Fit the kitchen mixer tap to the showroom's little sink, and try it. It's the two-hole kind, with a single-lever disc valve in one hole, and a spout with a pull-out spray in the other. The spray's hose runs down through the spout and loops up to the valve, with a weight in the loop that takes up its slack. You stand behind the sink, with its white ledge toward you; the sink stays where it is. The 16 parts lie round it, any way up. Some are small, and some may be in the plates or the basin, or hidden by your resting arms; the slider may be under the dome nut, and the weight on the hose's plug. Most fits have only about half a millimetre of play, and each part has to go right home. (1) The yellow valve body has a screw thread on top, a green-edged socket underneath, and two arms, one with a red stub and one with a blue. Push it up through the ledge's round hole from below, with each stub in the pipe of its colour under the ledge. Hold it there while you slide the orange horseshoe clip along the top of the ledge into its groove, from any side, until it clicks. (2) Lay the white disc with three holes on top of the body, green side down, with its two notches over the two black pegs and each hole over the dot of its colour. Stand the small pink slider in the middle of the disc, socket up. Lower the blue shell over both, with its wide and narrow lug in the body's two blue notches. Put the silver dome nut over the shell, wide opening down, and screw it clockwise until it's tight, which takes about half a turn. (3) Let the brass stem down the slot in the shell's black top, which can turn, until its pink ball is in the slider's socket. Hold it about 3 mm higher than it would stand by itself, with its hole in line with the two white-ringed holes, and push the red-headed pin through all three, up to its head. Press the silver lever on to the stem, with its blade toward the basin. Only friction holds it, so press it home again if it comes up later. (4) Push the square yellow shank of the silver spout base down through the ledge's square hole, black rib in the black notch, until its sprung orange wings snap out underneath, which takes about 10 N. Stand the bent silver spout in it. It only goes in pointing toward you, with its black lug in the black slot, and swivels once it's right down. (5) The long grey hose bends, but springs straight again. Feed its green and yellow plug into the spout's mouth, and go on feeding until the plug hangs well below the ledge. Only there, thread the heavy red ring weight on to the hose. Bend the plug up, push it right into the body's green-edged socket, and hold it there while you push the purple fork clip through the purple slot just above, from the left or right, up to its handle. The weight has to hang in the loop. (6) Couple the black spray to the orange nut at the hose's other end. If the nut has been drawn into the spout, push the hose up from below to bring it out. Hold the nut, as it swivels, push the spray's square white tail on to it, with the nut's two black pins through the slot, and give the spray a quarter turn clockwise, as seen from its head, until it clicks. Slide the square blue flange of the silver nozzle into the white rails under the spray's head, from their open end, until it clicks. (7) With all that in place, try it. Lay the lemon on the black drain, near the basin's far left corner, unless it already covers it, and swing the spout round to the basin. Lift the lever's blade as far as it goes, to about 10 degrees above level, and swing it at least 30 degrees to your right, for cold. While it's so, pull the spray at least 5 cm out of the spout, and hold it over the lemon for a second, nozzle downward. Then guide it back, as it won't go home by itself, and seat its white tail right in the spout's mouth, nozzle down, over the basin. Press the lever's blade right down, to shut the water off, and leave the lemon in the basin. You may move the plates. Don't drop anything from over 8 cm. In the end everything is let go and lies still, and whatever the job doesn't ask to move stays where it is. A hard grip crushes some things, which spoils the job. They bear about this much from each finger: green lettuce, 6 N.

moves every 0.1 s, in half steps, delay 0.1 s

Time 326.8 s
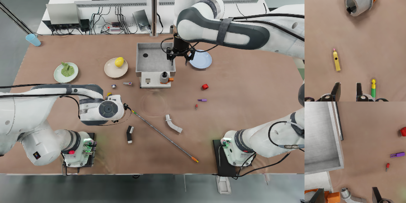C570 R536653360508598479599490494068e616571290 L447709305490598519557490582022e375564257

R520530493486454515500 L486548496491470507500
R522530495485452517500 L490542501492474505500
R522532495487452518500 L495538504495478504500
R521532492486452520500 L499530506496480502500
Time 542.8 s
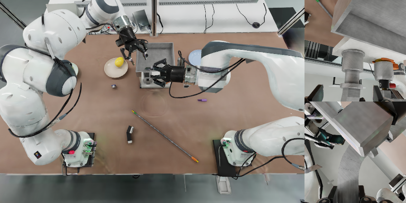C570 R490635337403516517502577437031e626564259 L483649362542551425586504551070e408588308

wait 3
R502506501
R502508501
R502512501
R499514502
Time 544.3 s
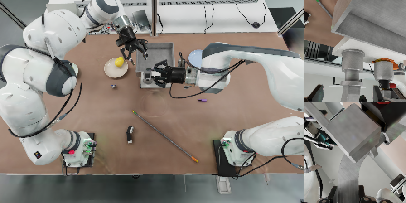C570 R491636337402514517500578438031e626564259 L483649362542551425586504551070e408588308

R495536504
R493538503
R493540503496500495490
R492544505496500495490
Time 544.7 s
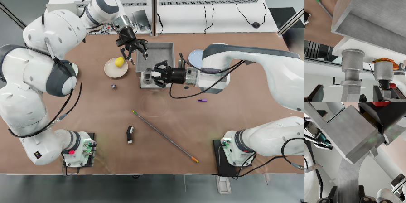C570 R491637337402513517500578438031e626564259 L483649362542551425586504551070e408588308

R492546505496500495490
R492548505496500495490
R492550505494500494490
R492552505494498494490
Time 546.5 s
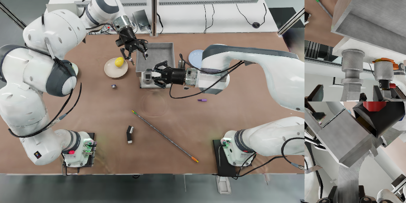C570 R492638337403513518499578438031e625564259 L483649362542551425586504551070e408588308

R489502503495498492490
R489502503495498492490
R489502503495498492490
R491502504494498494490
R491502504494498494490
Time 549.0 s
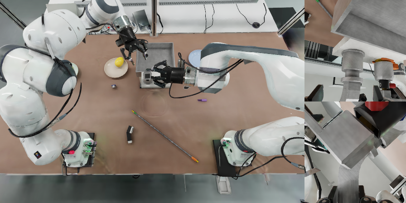C570 R491639338403516518501577436031e625564260 L483649362542551425586504551070e408588308

R492502498
R495494497
R496490495
R498490496
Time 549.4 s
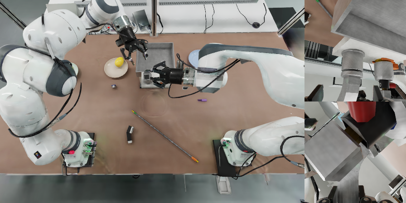C570 R490641338403517517502576435031e624565262 L483649362542552425586504551070e408588308

R498490496
R498490496
R498490496
R498490496
R498490496
R498490496
R498488499
R498488499
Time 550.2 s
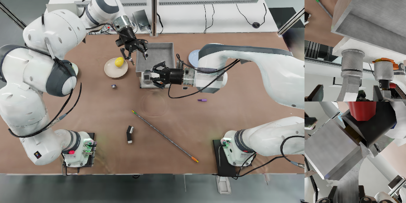C570 R490641338403517517502576436031e624565262 L483649362542552425586504551070e408588308

R498488499
R498488499
R498488499
R498488499
R498488499
R498492499
R501496498501498503490
R503502499
R503506499
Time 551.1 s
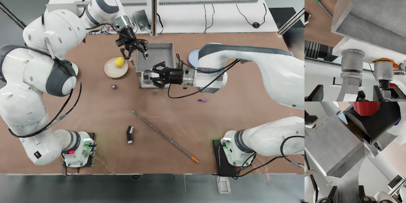C570 R490640338403517517502577436031e624565262 L483649362542552425586504551070e408588308

R504506500
R504506500
R504506500
R504506500
R504506500
R504506500
R504508500
R504510500
R504510500
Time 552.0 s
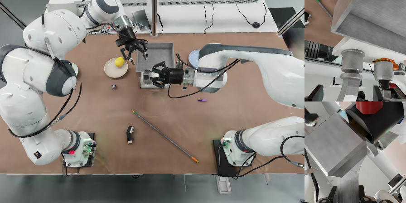C570 R489640338403516516502577436031e624565262 L483649362542552425586504551070e408588308

R504510500
R504510500
R504510500
R504508500
R504508500
R504508500
R504508500
R504508500
R503506499
R503506499
R503506499
R503506499
R503506499
R503506499
R503506499
R503506499
R503510499
R504512500
R504514500500502500490
R504518500
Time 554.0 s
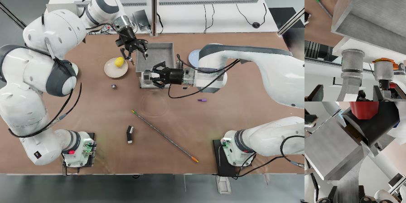C570 R490640337402515516502577436031e624565262 L483649362542552425586504551070e408588308

R503516502
R502510501
hold
hold
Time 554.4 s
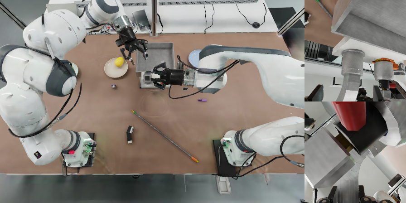C570 R491642337403516516502577436031e624565263 L483649362542552425586504551070e408588308

hold
hold
hold
hold
hold
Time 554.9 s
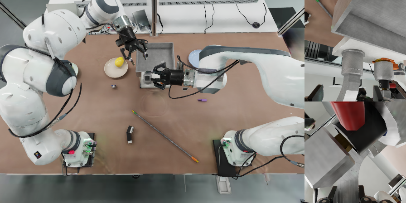C570 R491642337403515517501577436031e624565263 L483649362542552425586504551070e408588308

hold
hold
R499502502500500500516
R500500500500500500516
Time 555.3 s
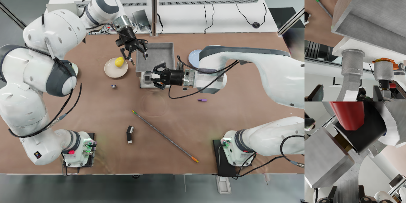C570 R491642337403515517501577436031e624565263 L483649362542552425586504551070e408588308

R500500500500500500516
R500500500500500500510
R499494502
R496488502
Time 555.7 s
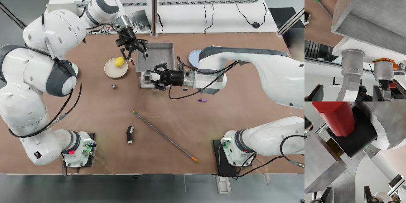C570 R491644337403516517502577436046e624565263 L483649362542552425586504551070e408588308

R496488502
R496488502
R496488502
R496488502
R496488502
R496488502
R497488501
R499492502
R500494500
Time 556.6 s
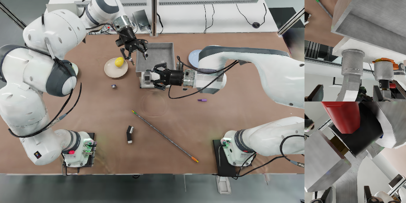C570 R490643337403516517501577436046e624565263 L483649362542552425586504551070e408588308

hold
hold
hold
R523494497500500500520 L484494488505498503464
R544492493500498500520 L466490475508498507464
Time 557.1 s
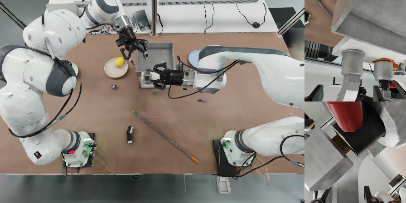C570 R490643338403515517501577436046e624565263 L483649362542552425586504551069e408587307

R574492493501496498519 L448494455516494512466
R599494490503492495507 L438498437521492515481
R617496484501490494500 L432500422525490517500
R597494479500490493500 L447498429519492511500
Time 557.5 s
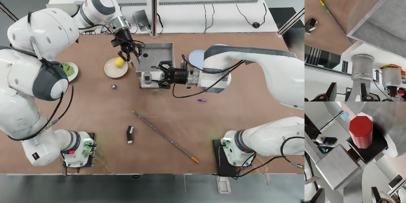C570 R497642340403515517502579438066e626564259 L477650358539560430585506553034e405581300

R594504484501484491500 L454510426518490513500
R592516490503478488500 L458524426519488516500
R598526503503474483500 L459534424523486521500
R580526506501480487500 L469522435519490516500
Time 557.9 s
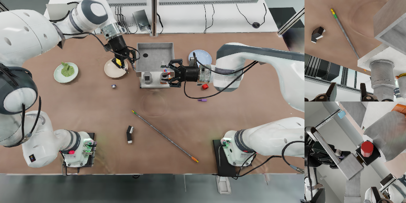C570 R510642340402518510509581442066e630564253 L470653348537569438582507556034e394571288

R579532508499480486500 L475524433520488514500
R578540502501476482500 L478530436523488516500
R586546505502472480500 L478540431526486518500
R570540504499478483500 L486526442521490515500
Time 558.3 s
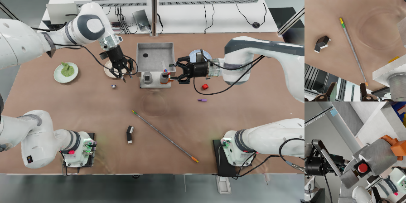C570 R521646344403524502520583448066e631564254 L465660339532578446579509560034e382566280

R569546506499478483500 L493528442522488513500
R569554506498474480500 L496536449524488514500
R573558511500472477500 L499546448527486516500
R556546515499478483500 L502532457522490513500
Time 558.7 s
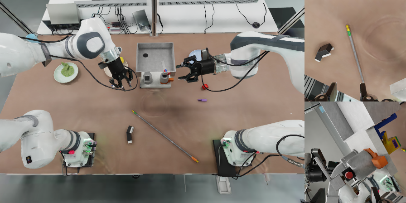C570 R531650346405531494530583453066e631564256 L464667331528584454577509564034e373565275

R556546520500476481500 L506534459523490512500
R560552517501474479500 L510540464525488513500
R569558521504470477500 L514550462527486514500
R557548518501476482500 L514534469522490511500
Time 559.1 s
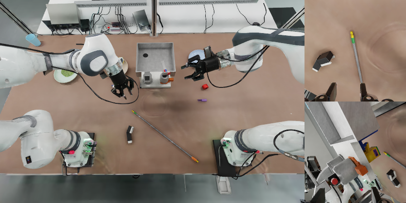C570 R541656349410541485544581460066e631564262 L464678322522591464573509567034e369564271

R557550518501476482500 L519536469522490511500
R560556517501474479500 L523540474523490512500
R567560517503470476500 L526550472525488513500
R555550514501476479500 L527538479520490510500
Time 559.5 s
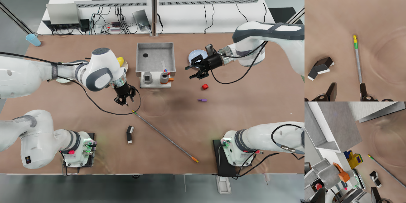C570 R548662352415548479553578466066e631564268 L465686316517594471571508570034e370564270

R555552517501476479500 L532546482520490510500
R561556515500474477500 L537554485521490512500
R570562516501472475500 L543568484522490513500
R557550513499478478500 L542556488519492511500
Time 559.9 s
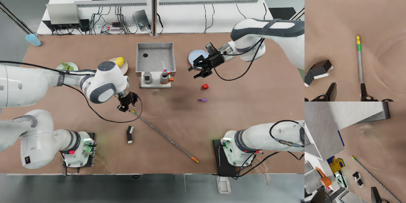C570 R557669355424558471565572476066e631565275 L467695309513597480568506573034e374564269

R561556515500476477500 L547562488517492510500
R567564517500474472500 L551564489517492510500
R570566516500472472500 L551564489517492510500
R574570521500472469500 L554562488515492509500
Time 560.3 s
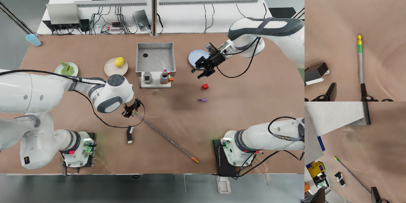C570 R565676358434567465574565484066e631566282 L470705304507599488565505576034e383565270

R576576525499470467500 L557558490515492507500
R570572523499474467500 L558546497513494505500
R569574525499474467500 L557538502510494503500
R573578525499474462500 L559532503508494502500
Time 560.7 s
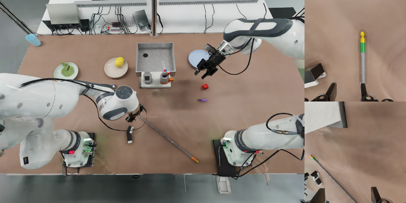C570 R573684360447574460582556495066e631568288 L472713301503600493564504577034e392567271

R567572524500478465500 L555524505509496501500
R566576526499480462500 L552522506509496501500
R566580526500480458500 L552520503507496500500
R558572523500482461500 L547516503505496499500
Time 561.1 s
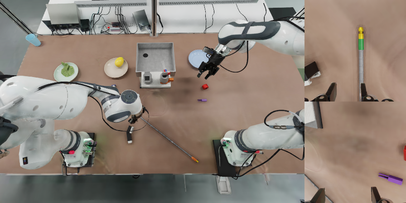C570 R583694363465582455590543508066e631571296 L475718300500600496563503578034e399569271

R557576525500480458500 L546514504505496499500
R561580527501478456500 L545512506505496499500
R555572526500482461500 L544510505505496499500
R550570525500484461500 L544510505505496499500
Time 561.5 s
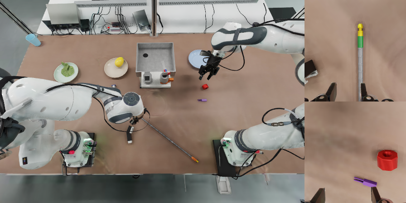C570 R591704365483586452594528518066e629574303 L476721299500600497563503578034e402570271

R549566523501486463500 L542508504505496499500
R542552520502488469500 L541506506505496499500
R536548517501490471500 L541506506
R533544515502492473500 L541506506e524512514
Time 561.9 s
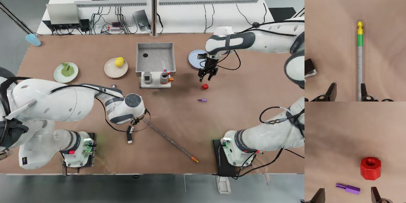C570 R595712367497587451595517526066e627578309 L477722299499600497562503578034e403570272

R528536515503494476500 L540504508e522512513
R528534515503494476500 L540504508
R528532515503494476500 L538504511
R527528514503494479500 L537502513
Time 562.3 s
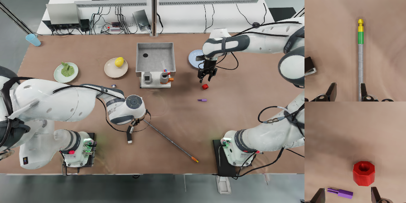C570 R597716368504587451595512529066e625581312 L478722298499600498562502578034e404571272

R525528513502494480500 L535502512
R526526511502496480500 L535500512
R526526511502496480500 L535500512
R523524512502496480500 L535500512
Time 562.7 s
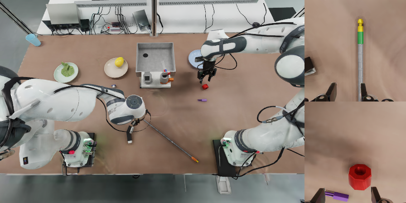C570 R598718368508587451595509531066e624582313 L478723298499600498562502578034e404571272

R523522512504496481500 L535500512
R522520511504496481500 L535500512
R522518511503498483500 L531502511
R522516511503498483500 L521504508
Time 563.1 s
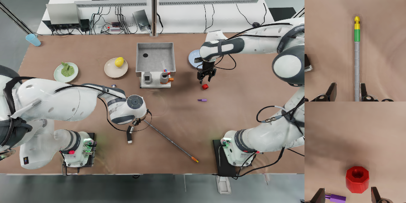C570 R599719369510587451594507532066e623583314 L480722299499600499562501579034e405571272

R522514511505498484500 L511504504
R520514510505498484500 L504502500
R518512509504498486500
R518512509504498486500
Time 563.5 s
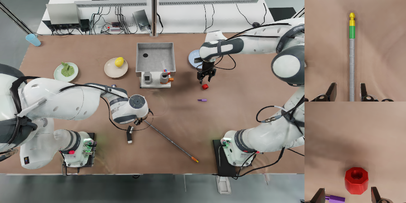C570 R599720369511587451594506532066e623583315 L482723299500600499561501579034e407572273

R521512508504498486500
R521512508504498486500
R521512508504498486500
R521512508504498486500
R519512507504498486500
R515510507503500488500
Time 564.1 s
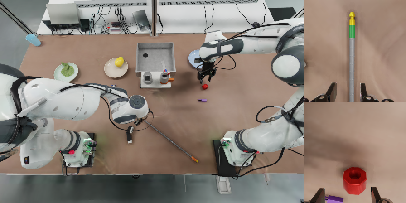C570 R600720369513587452594504533066e623584315 L483723299500600499561501579034e407572273

R507508504502500492500
R506504506
R506504506
R507502504
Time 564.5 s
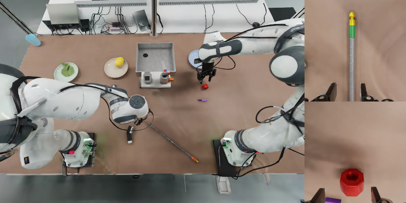C570 R601721369515587452594501533066e622584315 L482723299500600499561501579034e407572273

R507502504
R507504504
R507504504
R507504504
R505502503
R505502503
R503502502
R503502502
R503502502
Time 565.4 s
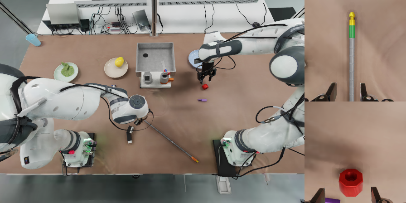C570 R601721370516587453594500533066e622584315 L482723299500600499561501579034e407572273

R503502502
hold
hold
hold
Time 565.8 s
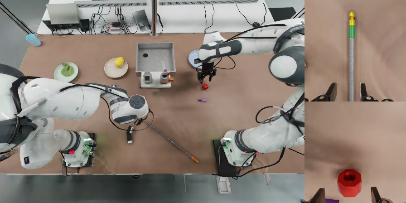C570 R602721370517587453594499533066e622584315 L483723299500600499561500579034e407572273

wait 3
R501510494 L496512502
R504522486498502499500 L493524503
R506532478 L492536505
R507538474496504500500 L492546505
R507532474 L495548504
R507526474 L497548505
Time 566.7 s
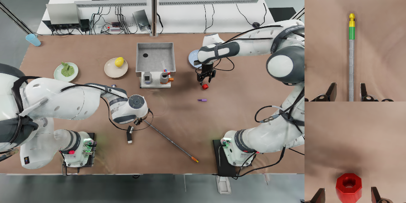C570 R602726369517586452595499532066e621586317 L482724300500600500561500580034e407572274

R505520475498504499500 L498546503
R502512478 L500538504
R502510478 L500536504
R502512478 L500534504
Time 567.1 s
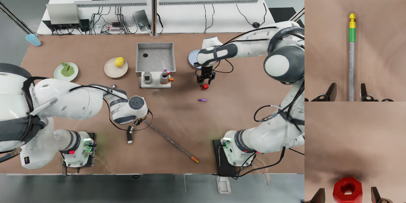C570 R603729367518585451595499531066e621587319 L481728300500600500560500580034e410574274

R503512479 L501534503
R503512479499502502500 L501534503
R505508480 L502532504
R504506481 L502530504
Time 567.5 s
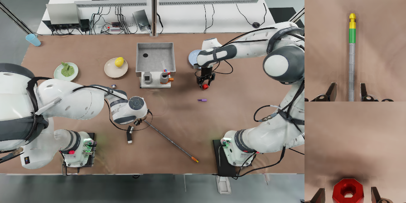C570 R603731366518585451595498531066e621588319 L481730300500600500560500580034e411575275

R501504482 L502528504
R501504482 L502526504
R500502484 L502524504
R500502484 L502524504
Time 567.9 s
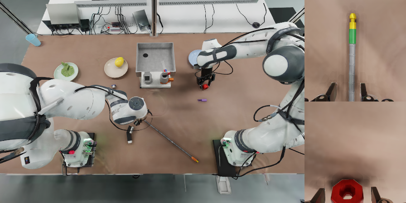C570 R603732365518585450595498531066e621588319 L481731300500600500560500580034e412575275

R499500486 L502522504
R499500486 L502520504
R499500486 L505516503
R499500486 L505514503
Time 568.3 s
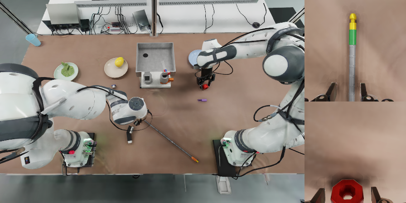C570 R603732365518585450595498531066e621588319 L480732301500600500560500580034e413576276

R499500486 L505512503
R501500487 L505512503
R499496490 L505512503
R499494495 L505512503
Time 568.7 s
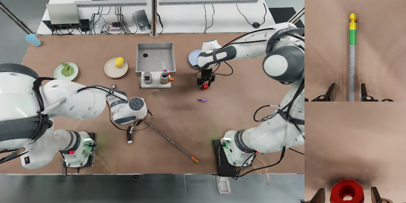C570 R604732364518585450595498531066e621588319 L480732301500600500560500580034e413576276

R498492496 L505512503
R498492496 L505512503
R498492496 L505510503
R498492496 L506506501
